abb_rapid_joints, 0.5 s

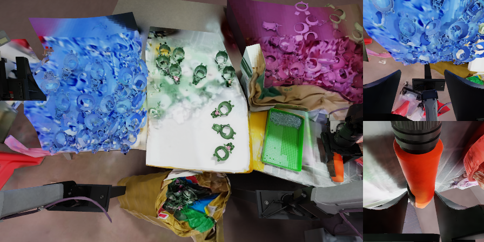R joints -34 106 60 -48 24 -25, 170 -615 30, -27 -31 -91, -10 -93 34, 50. L joints 11 86 110 -88 4 9, 276 448 311, 44 1 -90, 2 -100 0, 87. Camera 74 11 705, 34 1 -94, 3 -100 0
T_ROB_R: MoveAbsJ [-33.9,105.6,60.5,-48.3,24.0,-24.9], vmax, fine, tool0;
T_ROB_R: g_MoveTo 49.8;
T_ROB_L: MoveAbsJ [11.1,86.4,110.2,-87.8,4.4,8.8], vmax, fine, tool0;
T_ROB_L: g_MoveTo 87.0;

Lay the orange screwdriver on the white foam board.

T_ROB_R: MoveAbsJ [-31.9,101.1,61.2,-51.9,24.1,-28.1], vmax, fine, tool0;
T_ROB_R: g_MoveTo 20.2;
